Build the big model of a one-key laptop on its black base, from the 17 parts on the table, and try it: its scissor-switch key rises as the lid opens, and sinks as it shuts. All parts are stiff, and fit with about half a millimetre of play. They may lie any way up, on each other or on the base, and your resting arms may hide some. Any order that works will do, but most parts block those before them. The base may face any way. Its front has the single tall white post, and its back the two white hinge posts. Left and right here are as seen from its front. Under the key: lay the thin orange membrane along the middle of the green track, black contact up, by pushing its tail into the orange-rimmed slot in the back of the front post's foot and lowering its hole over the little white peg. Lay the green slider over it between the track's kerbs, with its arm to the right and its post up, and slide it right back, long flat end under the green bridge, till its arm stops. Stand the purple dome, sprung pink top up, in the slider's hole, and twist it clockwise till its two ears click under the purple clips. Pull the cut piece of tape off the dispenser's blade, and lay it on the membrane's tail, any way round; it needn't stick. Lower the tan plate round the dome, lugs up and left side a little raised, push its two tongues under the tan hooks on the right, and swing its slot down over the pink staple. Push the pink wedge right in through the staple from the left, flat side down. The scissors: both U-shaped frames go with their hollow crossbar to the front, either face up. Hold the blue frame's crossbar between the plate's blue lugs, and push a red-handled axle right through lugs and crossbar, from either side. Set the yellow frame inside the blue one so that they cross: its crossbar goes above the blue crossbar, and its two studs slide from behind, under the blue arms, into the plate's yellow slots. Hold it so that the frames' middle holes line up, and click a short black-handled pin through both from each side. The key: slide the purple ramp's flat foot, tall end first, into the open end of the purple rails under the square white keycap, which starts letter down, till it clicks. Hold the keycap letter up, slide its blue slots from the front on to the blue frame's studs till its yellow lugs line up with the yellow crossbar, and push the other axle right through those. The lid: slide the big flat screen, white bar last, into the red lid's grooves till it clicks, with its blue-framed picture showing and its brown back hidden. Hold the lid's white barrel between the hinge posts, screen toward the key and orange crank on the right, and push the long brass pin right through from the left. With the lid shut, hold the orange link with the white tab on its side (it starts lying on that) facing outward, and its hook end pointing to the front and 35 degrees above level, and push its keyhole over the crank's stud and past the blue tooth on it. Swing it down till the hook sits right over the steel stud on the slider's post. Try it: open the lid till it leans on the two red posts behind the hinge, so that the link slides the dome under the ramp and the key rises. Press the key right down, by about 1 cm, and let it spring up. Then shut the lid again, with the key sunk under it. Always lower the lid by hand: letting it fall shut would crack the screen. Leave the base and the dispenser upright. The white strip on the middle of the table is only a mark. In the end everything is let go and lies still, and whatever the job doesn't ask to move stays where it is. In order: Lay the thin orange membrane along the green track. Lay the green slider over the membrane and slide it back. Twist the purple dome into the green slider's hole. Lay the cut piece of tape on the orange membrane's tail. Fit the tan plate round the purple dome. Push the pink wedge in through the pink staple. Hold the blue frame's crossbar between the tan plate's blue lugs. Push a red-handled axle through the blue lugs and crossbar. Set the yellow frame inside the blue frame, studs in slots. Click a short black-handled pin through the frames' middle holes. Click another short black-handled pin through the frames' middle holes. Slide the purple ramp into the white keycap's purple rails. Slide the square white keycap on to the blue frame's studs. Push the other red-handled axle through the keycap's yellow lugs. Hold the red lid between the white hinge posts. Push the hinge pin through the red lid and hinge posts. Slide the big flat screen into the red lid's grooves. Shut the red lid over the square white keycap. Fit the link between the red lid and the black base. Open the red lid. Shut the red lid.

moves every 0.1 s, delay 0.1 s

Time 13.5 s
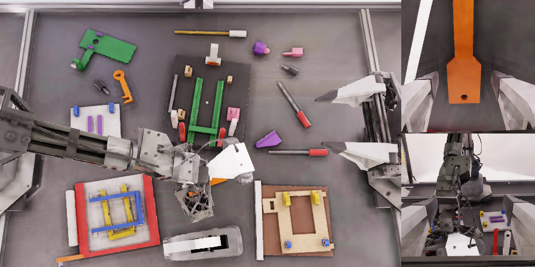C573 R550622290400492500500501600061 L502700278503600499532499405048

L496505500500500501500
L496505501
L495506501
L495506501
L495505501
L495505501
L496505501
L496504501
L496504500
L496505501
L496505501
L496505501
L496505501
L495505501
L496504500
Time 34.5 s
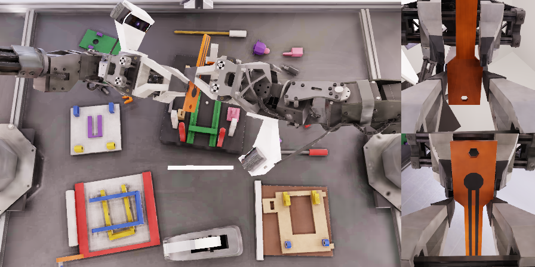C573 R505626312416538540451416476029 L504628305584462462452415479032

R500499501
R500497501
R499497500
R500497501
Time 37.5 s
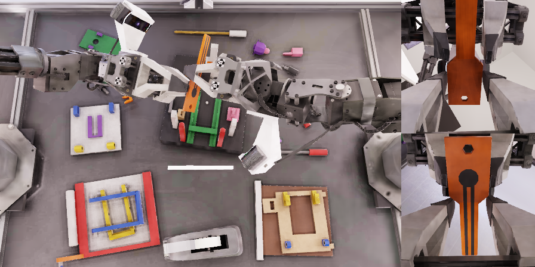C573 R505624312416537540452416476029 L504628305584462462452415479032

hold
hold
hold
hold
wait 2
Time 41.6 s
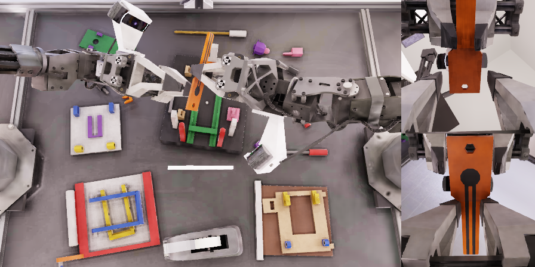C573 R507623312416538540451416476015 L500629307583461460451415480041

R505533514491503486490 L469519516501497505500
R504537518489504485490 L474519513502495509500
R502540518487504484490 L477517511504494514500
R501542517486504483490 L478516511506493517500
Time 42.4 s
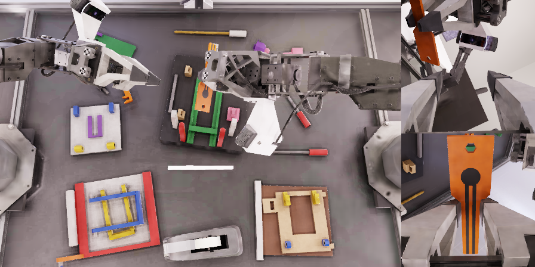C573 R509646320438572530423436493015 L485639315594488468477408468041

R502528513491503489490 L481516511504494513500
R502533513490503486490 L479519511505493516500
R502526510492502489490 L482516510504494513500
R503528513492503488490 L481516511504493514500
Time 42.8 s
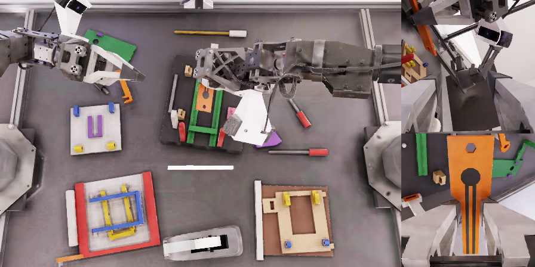C573 R510656325450583524415448501015 L480643319596504474493408462041

R502532513491502486490 L479520512504493517500
R502527509492502489490 L483516511504494513500
R503528512491503488490 L481516511505494514500
R502531513490502486490 L478520512505493517500
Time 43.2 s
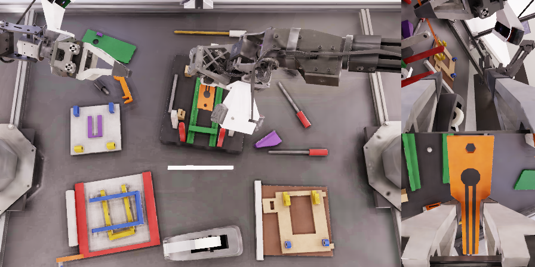C573 R510665329462591517408460507015 L474647322596520480510410457041

R502525510492501489490 L482516510504494513500
R504527512492502488490 L481517512504493514500
R503531513491502486490 L479518513505492516500
R503525508492502489490 L483515512504494512500
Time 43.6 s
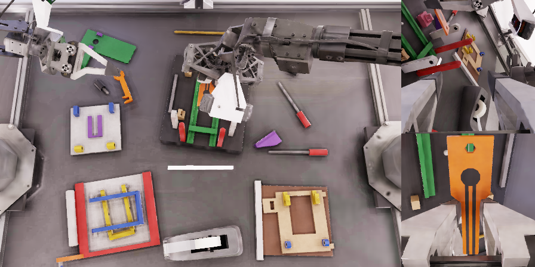C573 R511675333477597508403477511015 L468651325592538488528416453041

R503526511492502488490 L481515514505493513500
R503530512491502486490 L478517515505492516500
R503524509492501489490 L483514513504493513500
R504519508493501491490 L483514514506494513500
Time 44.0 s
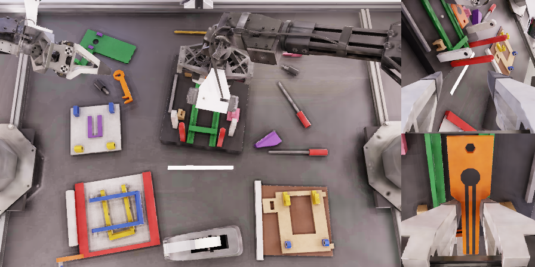C573 R512685337492600500401492515015 L462656328585552496544424452041

R502516507494501492490 L479515515506493516500
R502512501496500493490 L476517518508492519500
R501505497497500497490 L476517518508492520500
R500499496 L476517518509493520500
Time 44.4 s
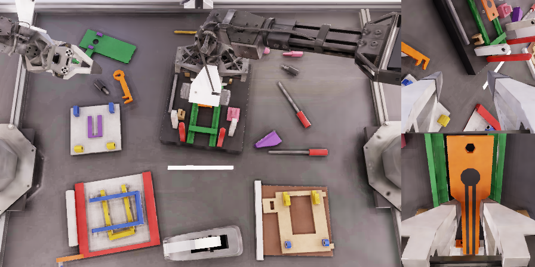C573 R512690338499600495401500515015 L454662333572569506563438453041

R501499497 L476516518509494520500
R500498496 L476516519509493520500
R501498497 L476517519509493520500
R501499497 L476517519510493520500
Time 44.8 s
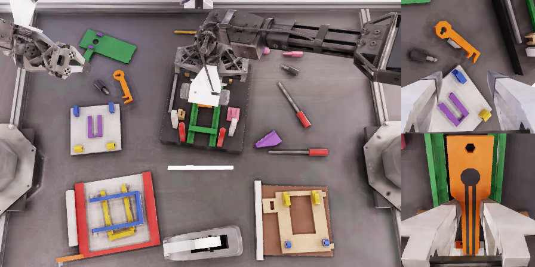C573 R512690338499600495401500516015 L446668337552583517579459455041

R501498497 L476516520510494520500
R501499497 L484511515507497513500
R501499497 L487509513506498512500
R501498497 L487509512505496511500
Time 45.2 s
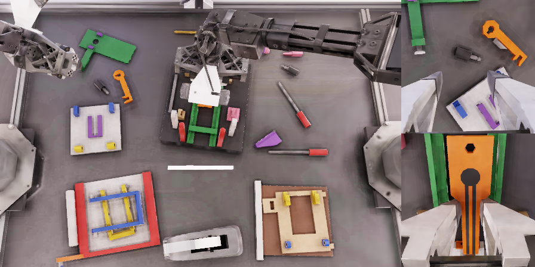C573 R512690338499600495401500516015 L439673341535590526588478458041

R501498497 L488509511506497511500
R501499497 L491507510505498509500
R501499497 L492507508504499507500
R501499497 L494507507503499506500
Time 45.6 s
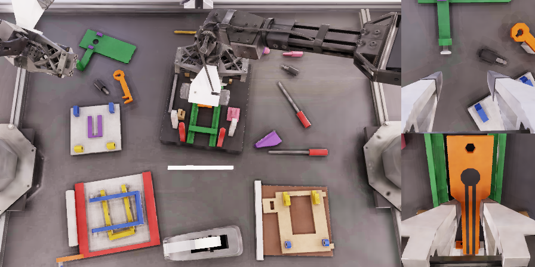C573 R512690338499600495401500516015 L435675344523592532592490461041

R501498497 L494506507503499506500
R501499497 L494507505502499506500
R500498497 L493506505502498506500
R501499497 L495505504502499504500
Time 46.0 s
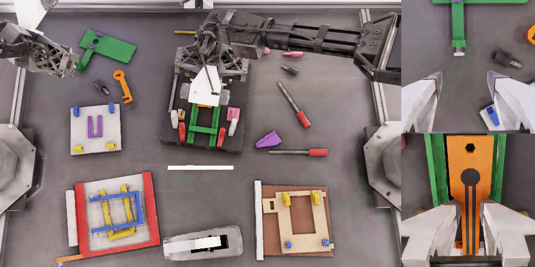C573 R512690338499600495401500516015 L432677345516593534593497463041

R501499497 L498503504
R501499497 L499502504
R501499497 L500503503
R501499497 L500502503
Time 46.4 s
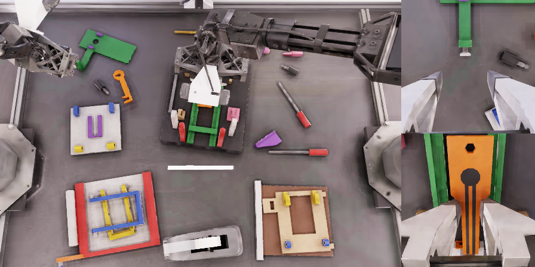C573 R512690338499600495401500516015 L432677346515593534593499463041

R501499497 L501501502
R501499497 L500502502
R501499497 L500502502
R501499497 L500501503
R501498496 L501501503
R501499497 L501501503
R501498497 L501502502
R501499497 L500501503
R501499497 L500501503
R501498497 L500502503
R501499497 L501501503
R501499497 L500501503
R501499496 L501501502
R501498497 L500502502
R501499498 L501502502
R502503498 L500502502
R504507497 L500501503
R505508496 L500502503
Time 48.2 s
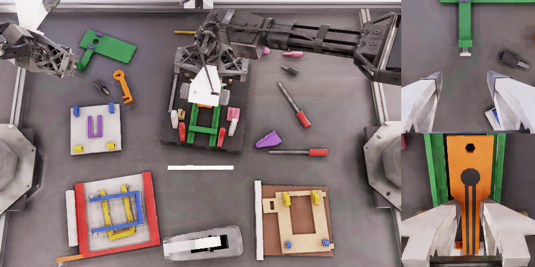C573 R512690338498600495401499516015 L432677346515593534593499463041

R507509496 L501501503
R507510496 L500502503
R507512497498500498490 L500501503
R507510497 L500501503
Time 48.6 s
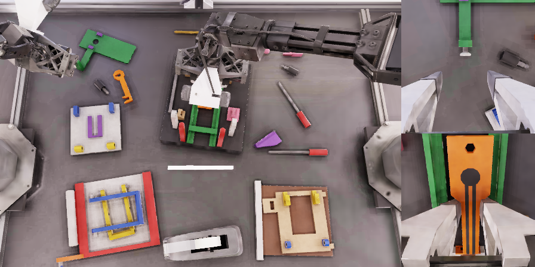C573 R512692338498600495401499516015 L432677346515593534593499463041

R505506497 L501501503
R506505498 L500501503
R504502498499500500490 L500501503
R503500498 L501501503
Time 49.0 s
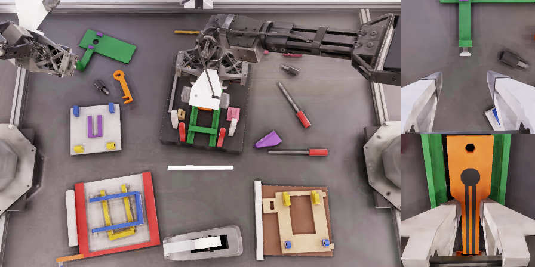C573 R512693338498600495401499516015 L432677346515593534593499463041

R503499499 L501501503
R504499499 L500501503
R503498499 L500501503
R503499498 L500501503
R503500498 L501501503
R503499499 L500501503
R502499498 L500501503
R503500499 L500501503
R503499499 L500501503
R502499498 L500501502
R503499499 L501501503
R503499499 L500502502
R503500499 L501501503
R503498499 L500501503
R502499498 L500501503
R503499499 L500501503
R504500500 L500501503
R506500500 L501501503
R505499501 L500501502
R505500499 L501501503
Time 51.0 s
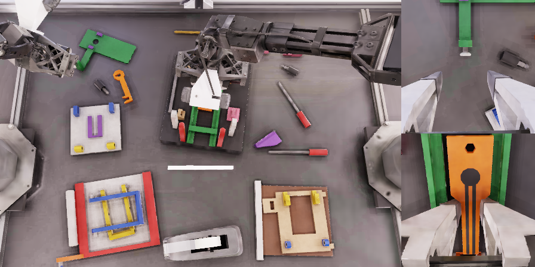C573 R512693337498600494401499515015 L432677346515593534593499463041

R504499499 L501501503
R503499498499499500490 L500501503
R503499500 L500501503
R503499499 L500501503
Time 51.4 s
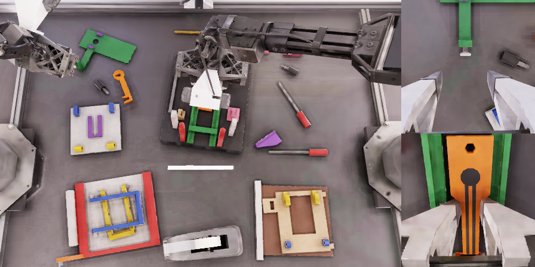C573 R512693337498600494401499515015 L432677346515593534593499463041

R504499499 L500501503
R504500499 L500501503
R504499500 L500501503
R503499500 L500501503
R504499499 L501501502
R504500499 L500500502
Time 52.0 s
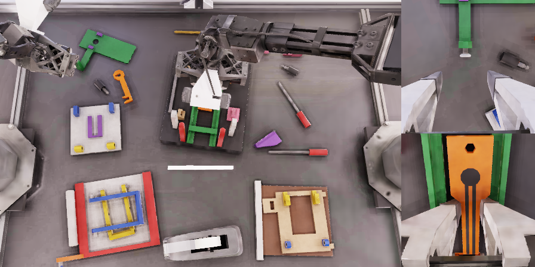C573 R512693337498600494401498514015 L432678346515593535593499463041

R504499500
R504499499
R504499499
R504499499
R504499499
R507499500498502500490
R508497501
R506496502
R504496502
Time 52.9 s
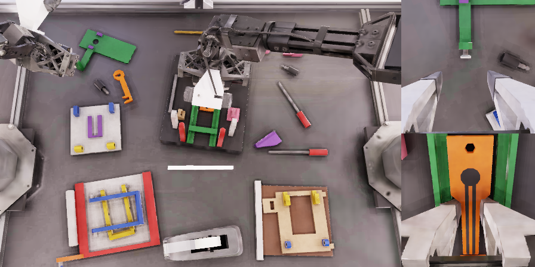C573 R514694338498600493401499516015 L432678346515592535593499463041

R501496500
R501496499
R499497499
R497497498501499500490
R497497499
R497496500
R496498499
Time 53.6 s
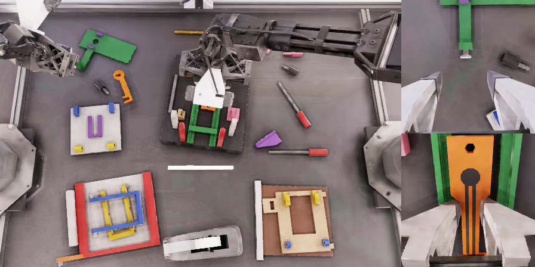C573 R514694338498600493401499516015 L432678346515592535593499463041

R497498498
R497498499
R496496499
R497498499
R497498499
R497497499
R497498499
R497498499
R497498498
R497497499
R497497498
R496497499
R497497499
R497498499
R497498498
R496497498
R497498499
R497498499
R497498499
R497497499
R497497498
R497498499
R497498499
R497497498
R497498498
R497498499
R497498499
R497498499
R498498498
R497498499
R498498498
R497498499
R497498499
R498498499
R498498498
R496498497
R494497496501499500490
R494497496
R495498496
R497500497
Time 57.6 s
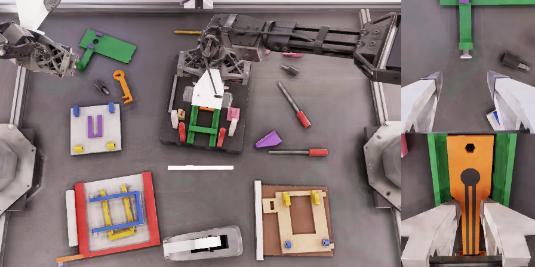C573 R513693337498600494401499515015 L432678346515592535593499463041

hold
R499501500
R499501501
hold
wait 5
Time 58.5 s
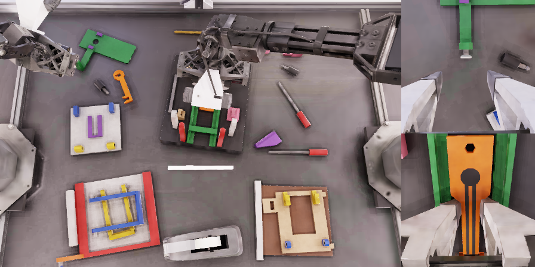C573 R513693337498600494401499515015 L432678346515592535593499463041

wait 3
R500501503
R500502507
R502502509
R503502510
R504500511
R503500510
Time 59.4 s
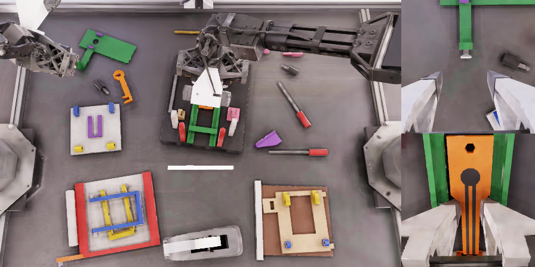C573 R513694339498600494401499515015 L432678346515592535593499463041

R503499511
R503499511
R502499510
R501499507
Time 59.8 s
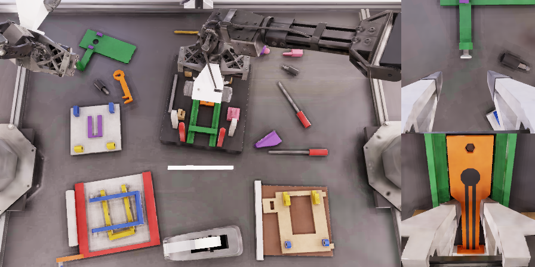C573 R513694341499600494401500515015 L432678346515592535593499463041

R501499503
R500499501
R501499501
R501499502
hold
R501499502
R501499502
R501499502
R501499502
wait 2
R501500498502500499490
R501499496504500499490
R501500497506500499490
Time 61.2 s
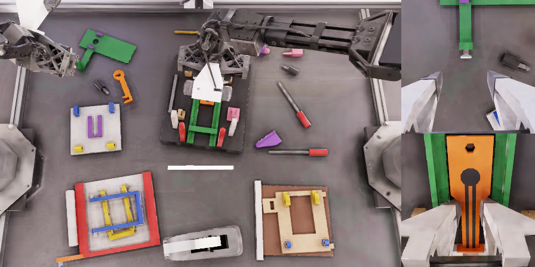C573 R513694341499600495401500515015 L432678346515592535593499463041

R501501496506500499490
R501501497504500499490
R501501497
R501501496
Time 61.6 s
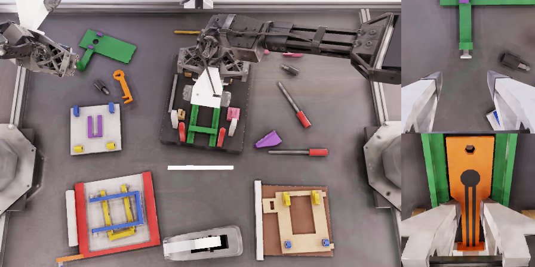C573 R513694341500600500401500516015 L432678346515592535593499463041

R502501496
R500501498
R500503499
R500502499
R500503499
R500502500
R500502499
R501502499
R500502499
R500503499
R500503499
R500502500
R501502499
R500502499
R501502499
R500502499
R500503499
R500503499499500500514
R500502499500500500508
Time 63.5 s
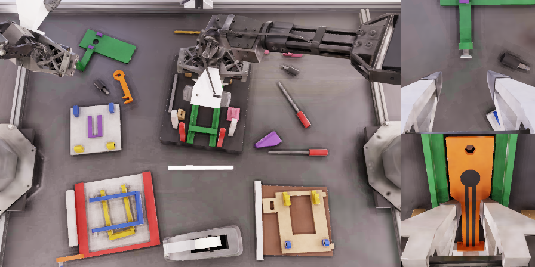C573 R513694341499600501401499515017 L432678346515592535593499463041

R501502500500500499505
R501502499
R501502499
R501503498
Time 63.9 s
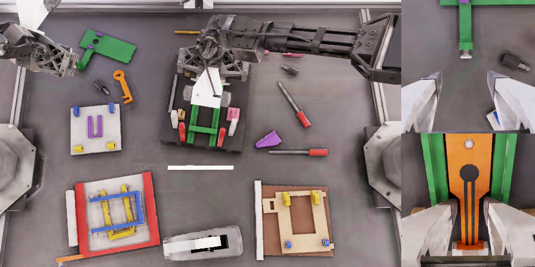C573 R513694342499600501401499515023 L432678346515592535593499463041

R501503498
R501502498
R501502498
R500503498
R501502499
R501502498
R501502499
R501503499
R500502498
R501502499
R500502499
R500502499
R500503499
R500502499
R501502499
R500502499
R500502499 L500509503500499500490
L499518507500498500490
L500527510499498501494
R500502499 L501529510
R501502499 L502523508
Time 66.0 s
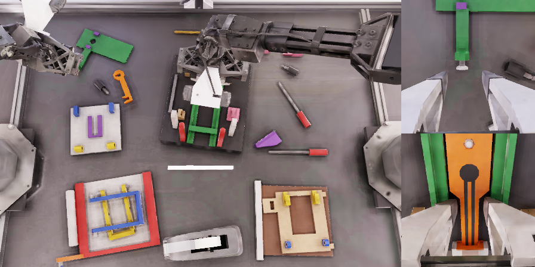C573 R513694342500600501401499515023 L432684350514593535593500464031

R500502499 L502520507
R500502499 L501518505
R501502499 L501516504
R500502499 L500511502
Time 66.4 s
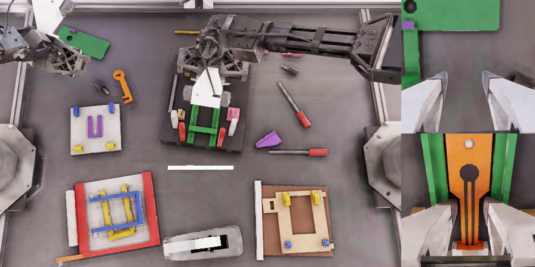C573 R513694342500600501401499515023 L434690352514593535593500464031

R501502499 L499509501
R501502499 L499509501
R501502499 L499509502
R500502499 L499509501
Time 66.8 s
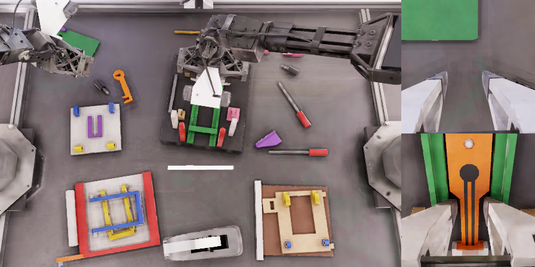C573 R513694342500600501401500515023 L434693353514593535593500464031

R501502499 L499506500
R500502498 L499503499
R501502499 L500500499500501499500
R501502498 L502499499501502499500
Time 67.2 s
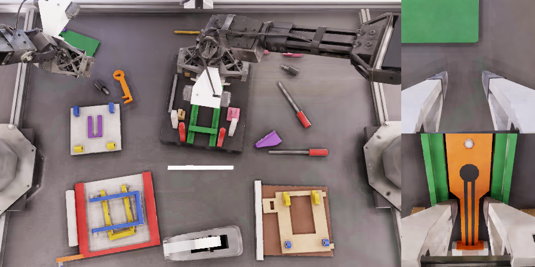C573 R513694342500600501401500515023 L434694353514593535593500464031

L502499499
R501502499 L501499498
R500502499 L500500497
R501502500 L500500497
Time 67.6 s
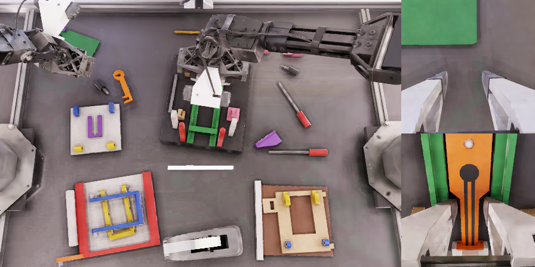C573 R513694342500600501401500515023 L434694353515592536593500463031

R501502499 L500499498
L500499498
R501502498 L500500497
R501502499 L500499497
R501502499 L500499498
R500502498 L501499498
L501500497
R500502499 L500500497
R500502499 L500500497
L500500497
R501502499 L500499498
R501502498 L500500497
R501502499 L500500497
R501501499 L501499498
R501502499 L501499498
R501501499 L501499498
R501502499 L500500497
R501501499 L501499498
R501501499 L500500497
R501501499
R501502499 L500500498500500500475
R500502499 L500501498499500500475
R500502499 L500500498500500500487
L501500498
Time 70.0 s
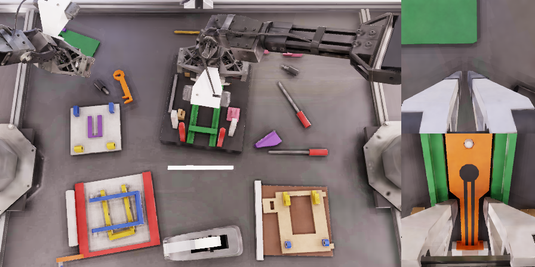C573 R513694342500600501401500515023 L434694353515592536593499463003

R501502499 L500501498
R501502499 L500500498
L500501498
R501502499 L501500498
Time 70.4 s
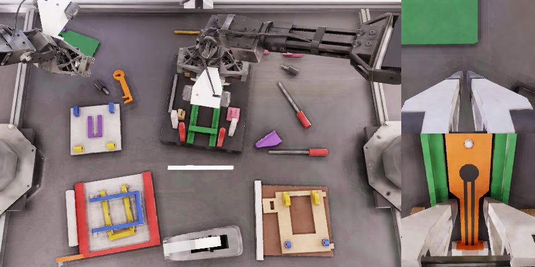C573 R513694342500600501401500515023 L434694353514592536593500464003

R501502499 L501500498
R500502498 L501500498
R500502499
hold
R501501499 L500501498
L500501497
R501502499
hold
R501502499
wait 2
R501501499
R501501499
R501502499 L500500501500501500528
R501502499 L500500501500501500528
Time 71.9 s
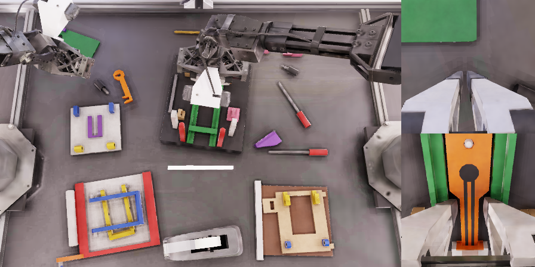C573 R513694342500600501401500515023 L434694353515592536593500463014

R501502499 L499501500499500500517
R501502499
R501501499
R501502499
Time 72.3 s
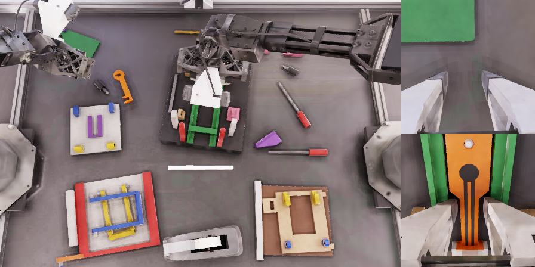C573 R513694342500600501401500515023 L435694353515592535593499463031

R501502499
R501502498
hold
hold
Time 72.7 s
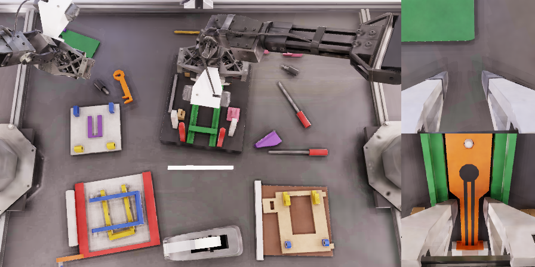C573 R513694342500600501401500515023 L434694353515592535593499463031

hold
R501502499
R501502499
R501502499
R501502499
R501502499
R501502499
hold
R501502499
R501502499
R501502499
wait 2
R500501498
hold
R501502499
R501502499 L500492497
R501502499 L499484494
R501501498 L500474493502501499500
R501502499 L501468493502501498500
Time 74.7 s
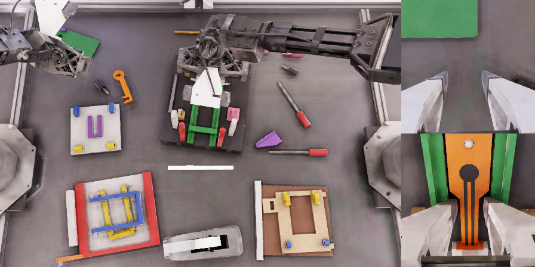C573 R513694342500600501401500515023 L433690352514593535593499464031

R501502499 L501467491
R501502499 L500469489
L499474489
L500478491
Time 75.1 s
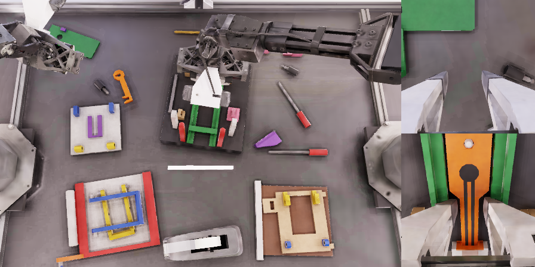C573 R513694342500600501401500515023 L432680349515592536593499464031

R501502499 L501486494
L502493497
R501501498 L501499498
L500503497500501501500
